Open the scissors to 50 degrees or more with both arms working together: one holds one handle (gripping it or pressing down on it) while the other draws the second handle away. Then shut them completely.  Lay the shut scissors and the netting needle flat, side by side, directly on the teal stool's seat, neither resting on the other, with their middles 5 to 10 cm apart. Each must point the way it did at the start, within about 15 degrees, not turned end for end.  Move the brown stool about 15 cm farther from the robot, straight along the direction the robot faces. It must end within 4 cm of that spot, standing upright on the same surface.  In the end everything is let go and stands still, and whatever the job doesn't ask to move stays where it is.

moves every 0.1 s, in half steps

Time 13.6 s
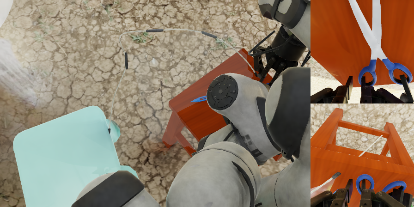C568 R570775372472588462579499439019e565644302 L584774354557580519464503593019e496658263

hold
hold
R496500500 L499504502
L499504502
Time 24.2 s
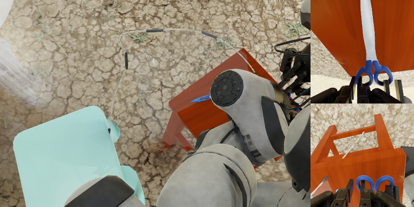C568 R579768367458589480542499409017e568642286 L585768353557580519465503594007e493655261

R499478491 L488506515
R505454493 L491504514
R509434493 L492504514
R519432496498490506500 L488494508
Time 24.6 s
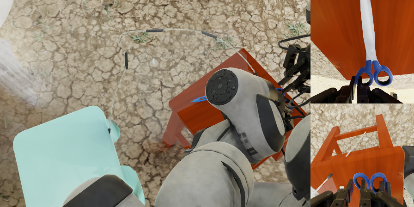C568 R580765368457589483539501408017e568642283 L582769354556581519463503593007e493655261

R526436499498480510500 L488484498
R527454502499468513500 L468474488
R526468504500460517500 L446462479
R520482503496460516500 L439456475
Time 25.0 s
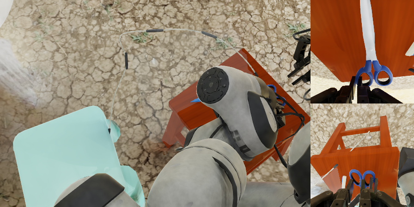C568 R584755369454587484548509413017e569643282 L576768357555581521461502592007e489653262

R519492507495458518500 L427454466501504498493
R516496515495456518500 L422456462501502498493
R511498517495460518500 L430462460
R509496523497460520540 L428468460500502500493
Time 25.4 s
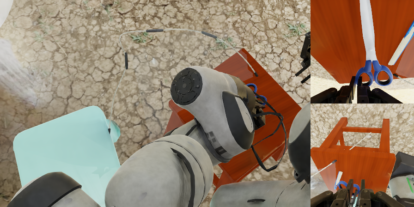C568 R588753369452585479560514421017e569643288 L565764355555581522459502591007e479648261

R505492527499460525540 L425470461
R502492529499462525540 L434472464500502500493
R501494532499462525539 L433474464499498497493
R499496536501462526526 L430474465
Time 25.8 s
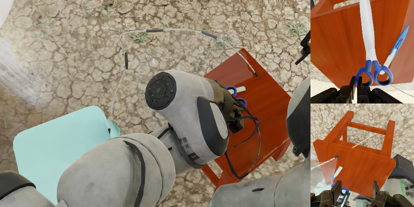C568 R590751372448581473571523434065e570643297 L550763353553581523459501591007e464644261

R497498535502464524513 L436476467
R497502537501464526500 L430476469500498496493e371494500
R497506537502464529500 L425474472500496496493e370498493
R495506535501466526500 L435474473500496494493
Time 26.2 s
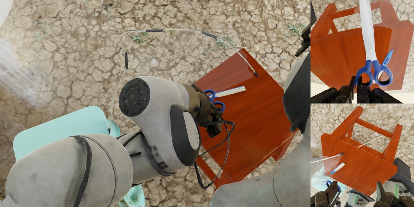C568 R591751375445578469578534447072e570645307 L537762350552582524457500590007e450643261

R495512535502466529500 L434474471498496493493
R495514535504466529500 L429474473500496494493
R494514532504468529500 L436474478
R494520532504468529500 L433476479
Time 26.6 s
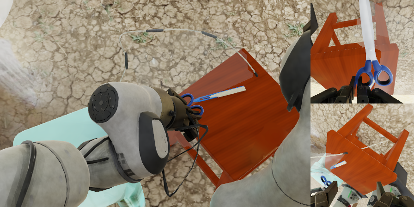C568 R593752379443574465581544460072e571649316 L525762348552582525454502589007e437644257

R492522531505466532500 L432476476503496497493
R489524530503468531500 L440478477
R487528527505468532500 L435478475501496496493
R486530527504468534500 L432478476
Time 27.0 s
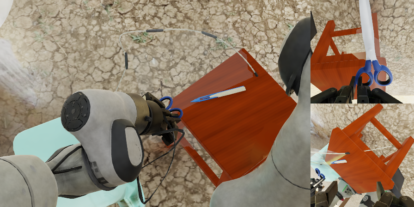C568 R593754381440570461580555474072e573653324 L512762346551582527452501588007e428645250

R485528522505470532500 L438478478501498496493
R482530519506470534500 L433476479501498496493
R480532518508470535500 L429478477501498498493
R479528516506472534500 L437480480503498499493
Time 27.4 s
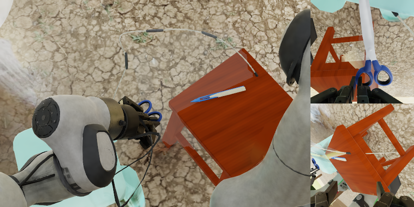C568 R593758383437565458575565488072e575657330 L500762344551581528450502586007e422647241

R478530513508472535500 L431482480
R476532512507470537500 L428484481504498500493
R475530510508474535500 L434484483
R473530509508474535500 L427486483504500500493
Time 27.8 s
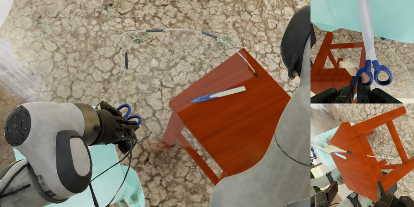C568 R593762383435560454567574501072e577661335 L488762342551581529447503585007e419650231

R472530506509474538500 L423488483504500501493
R472526506509474538500 L428492486
R472528506509474538500 L423498488e493526435
R473528505509476538500 L425502489506502502493
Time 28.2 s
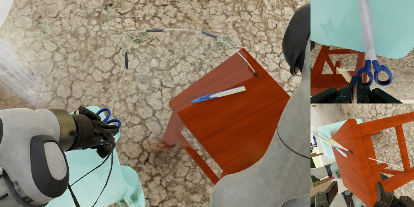C568 R592765382433556451558581513072e579664338 L477763340550581530445503584007e419652223

R473528505507478537500 L430504488
R474520505504484529500 L452498490
R474522505503486527500 L462502492
R473520505502488524500 L470504495
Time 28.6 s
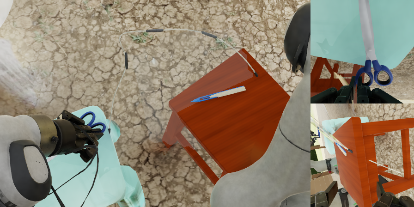C568 R591769382431552449548585522072e581668341 L468765338551580531444502583007e418654218

R471520504502490522500 L472508496
R471520502500490522500 L474510496
R473520503499492519500 L475508497
R473520503497492518500 L477508500
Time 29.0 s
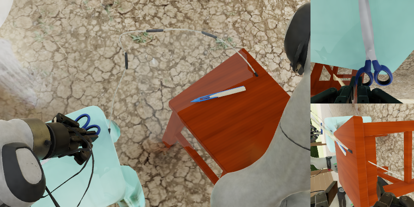C568 R589771381431550448543587525072e581669342 L465767338551580532445502583007e418655217

R473518503497494518500 L477508500500504504493
R473518503498494516500 L477510500500504504493
R473518503500494517500 L475510499500504506493
R475516503498494516500 L478508500500504506493e516490508
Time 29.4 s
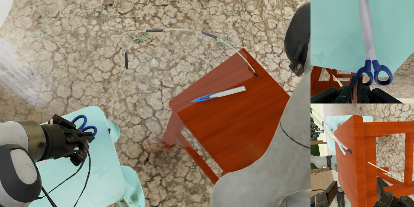C568 R589772381430549447541587526072e582670343 L463768337552579532444503583007e417655217

R477514504499496515500 L483506500500506506493
R477512504497496514500 L487506501499504508493
R478510507498496512500 L490506503498504506493
R476510506498496512500 L493504502498504506493
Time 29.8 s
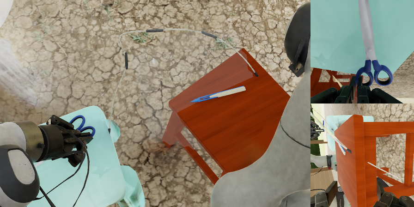C568 R588772381430548447540588527072e582670343 L462768337552579533445502584007e417655217

R476510506498496512500 L493504502498504506493
R481508504496496511500 L492504503498502506493
R490506503495498507500 L492504505498502506493
R497502503 L492504505
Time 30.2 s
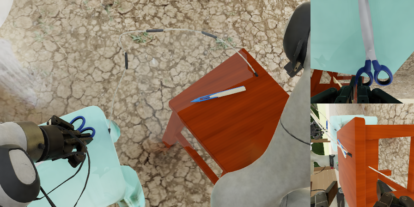C568 R586774381429544446535590527072e582672345 L462768337552579532446501584007e418655217

L493502506
R502494501 L493500506
R502492501 L496498505
R501494498
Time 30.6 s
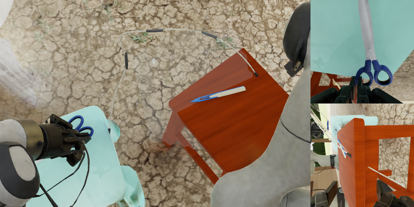C568 R586774382428543445535590526072e582673346 L460769337550581531446501584007e419653219

R499496497 L502496501
R499498497 L504498500
R497498497 L504498500
R497498497 L504498500
R497498497 L504498500
R497498497 L504498500
R497498497 L504498500
R497498497 L504498500
R497498497 L504498500
R497498497 L504498500
R497498497 L504498500
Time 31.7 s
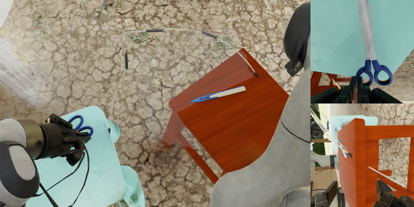C568 R586774382428544445535590526072e582673346 L460769337550581531446501584007e419653219

R497500497 L503498499
hold
hold
hold
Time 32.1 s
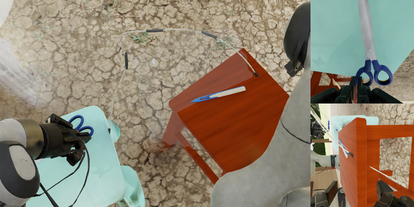C568 R586773381428543446534590526072e582673345 L460769337550581531447501585007e419653219

R502504501
R501504503
R501504503 L500498496
L497498490
L492498486
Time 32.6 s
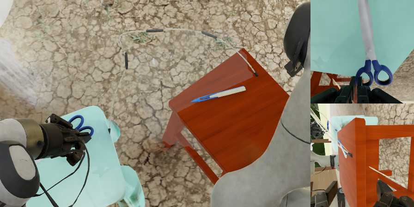C568 R586774381428544446535590526072e582673345 L460769337550581531447501584007e419653219

L490498481
L489498479
L488496476
L490500477
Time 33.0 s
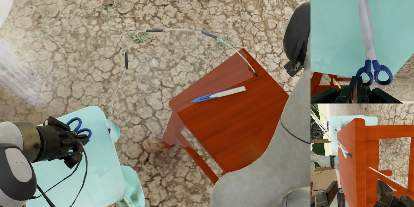C568 R586774381428544446535590526072e582673345 L459769336551580531446502584007e420654217

L490506477
L491508477
L494514483e530490494
L494516487e531486503
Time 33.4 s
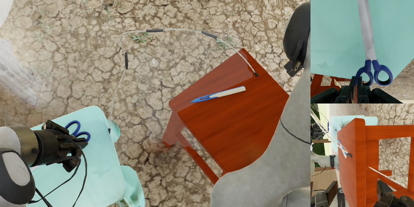C568 R586774381428544446535590526072e582673345 L459770334552580531446502584007e421654215

L495518490
L491526490498500506493
L488532491495500507493
L485536494497500507493
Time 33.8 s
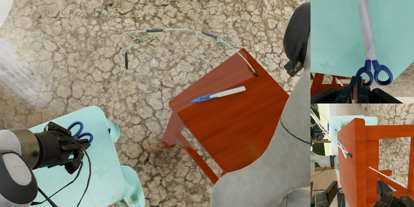C568 R586774381428544446535590526072e582673345 L460770333554578532446502584007e422654215

L482538495496500509493
L482540497496500509493
L484534496495500509493
L485530499495500509493
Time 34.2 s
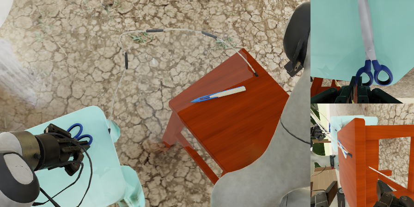C568 R586774381428544446535590526072e582673345 L460772333553578532447501584007e423653217

L485526499495500507493
L485522501497498507493
L485520501497500507493
L485520501497500507493e506488524
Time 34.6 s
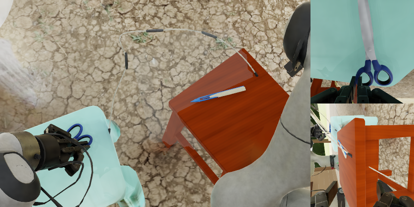C568 R586774381428544446535590526072e582673345 L459773333553579533446501584007e423652218

L485520499495500507493e505490521
L489514500496500505493
L494508500
L497500503
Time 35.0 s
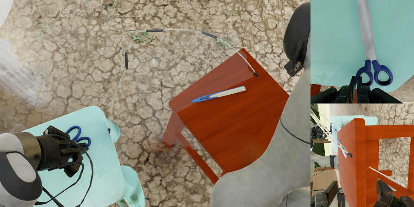C568 R586774381428544446535590526072e582673345 L458775333551580531446501584007e424651220

L497500503
hold
hold
hold
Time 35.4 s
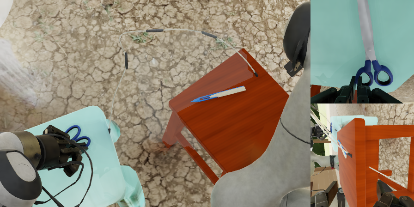C568 R586774381428544446535590526072e582673345 L458775333550581531447501585007e424651221

hold
hold
hold
hold
